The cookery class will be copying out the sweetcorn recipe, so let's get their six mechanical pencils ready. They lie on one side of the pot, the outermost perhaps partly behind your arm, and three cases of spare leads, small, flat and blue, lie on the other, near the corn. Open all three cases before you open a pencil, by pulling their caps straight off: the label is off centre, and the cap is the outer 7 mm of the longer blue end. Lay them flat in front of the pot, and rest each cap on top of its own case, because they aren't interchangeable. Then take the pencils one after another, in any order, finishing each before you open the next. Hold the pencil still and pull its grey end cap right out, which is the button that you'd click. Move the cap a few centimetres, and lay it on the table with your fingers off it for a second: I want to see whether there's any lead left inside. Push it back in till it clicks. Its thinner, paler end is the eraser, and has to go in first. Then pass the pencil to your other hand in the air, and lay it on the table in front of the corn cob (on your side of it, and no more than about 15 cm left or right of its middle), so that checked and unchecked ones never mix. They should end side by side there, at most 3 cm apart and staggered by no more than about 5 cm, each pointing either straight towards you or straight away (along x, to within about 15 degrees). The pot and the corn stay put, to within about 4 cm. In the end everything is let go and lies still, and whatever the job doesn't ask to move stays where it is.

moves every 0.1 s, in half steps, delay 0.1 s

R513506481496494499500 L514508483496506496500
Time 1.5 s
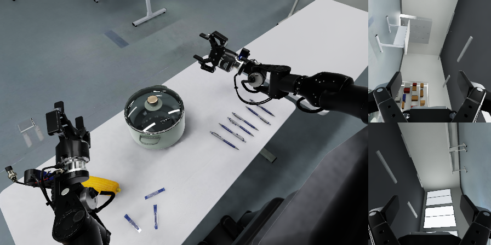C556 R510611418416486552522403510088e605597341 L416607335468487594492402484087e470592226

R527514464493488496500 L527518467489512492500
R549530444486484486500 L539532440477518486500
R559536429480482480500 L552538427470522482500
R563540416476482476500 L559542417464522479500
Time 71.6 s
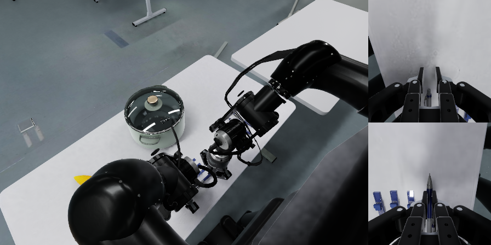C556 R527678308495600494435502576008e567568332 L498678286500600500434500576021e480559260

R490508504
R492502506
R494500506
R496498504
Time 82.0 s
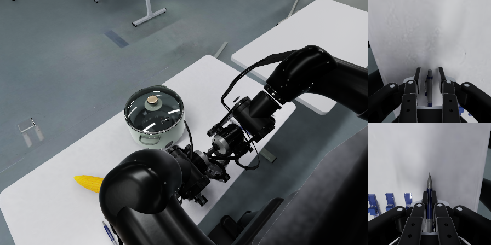C556 R525679309495600496435500576008e564567329 L505679291500600500435500576031e485562265

L496500499
hold
R499480501 L496480499506500494500
R497460500 L496460499511500489500
R484450496 L501444507517498480500
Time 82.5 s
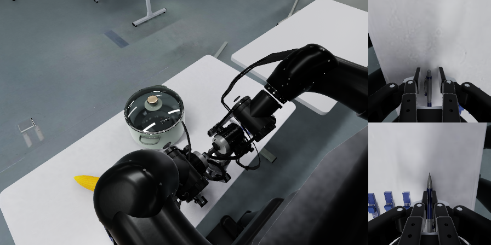C556 R525676308496600496434501576008e564565329 L504676291504600504436500576031e483559262

R476450490 L517436517522498474500
R474464486e489474483 L529456528522498474500
R479478485e491490489 L540478536521498476500
R486490492 L536500527514500483500
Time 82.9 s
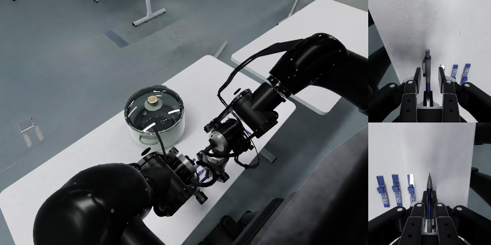C556 R521669305496600496435500576008e563560328 L510667296521596519435499576031e476554256

R493496499 L521510515507500490500
R499500504 L509508508
L506504503
L504500501501500499469
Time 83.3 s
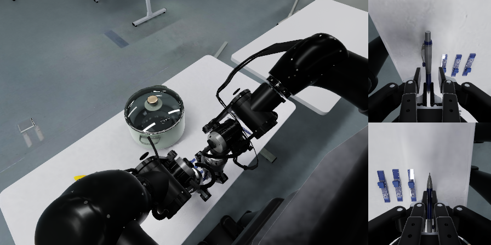C556 R521668304495600496435500576008e563560327 L512668298525594522435499576031e475556255

L503500503501500499469
L501500501500500500481
L501500501500500500493
L501500501500500500493
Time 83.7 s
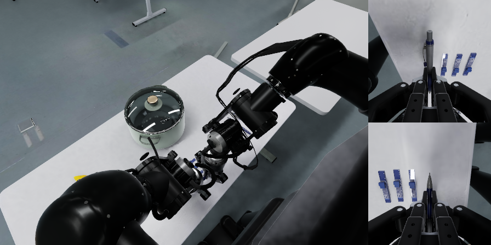C556 R521668305495600496435500576008e563560327 L513668298525594522435499576008e475557255

L501500501500500500493
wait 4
R500500500500500500516
R500500500500500500516
R500500500500500500513
hold
hold
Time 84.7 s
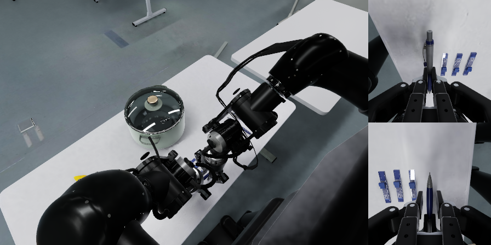C556 R521668305495600496435500576023e563560328 L513668299525594522435499576008e475557255

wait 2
R514488511 L480500483
R527474524 L462500468
R544472552499516504500 L430502451500482500493
R559480569496530507500e556452546 L415500444500466500493
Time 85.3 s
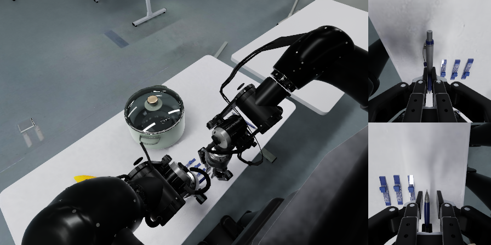C556 R526665309494600496437500578023e568556332 L506668294525594524432499574008e472556249

R567492574494544509507e565460547 L409502441499450499493
R557496576497552511507 L410502446499442499493
R559504569496560513500 L415504447499438499493
R563508564493564513500 L419502448500436500493e474510415
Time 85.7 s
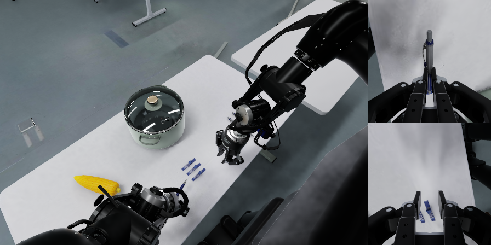C556 R538665323485599496468499595029e581551341 L488669283514594531409500542008e465555235

R563508562494564514500e581502537 L423502450500434500493e479512418
R561508563499564513500e581504529 L425502451499432499493
R560506559500564514500 L425502454500434500493
R561508557500566514500 L423502455500434500493
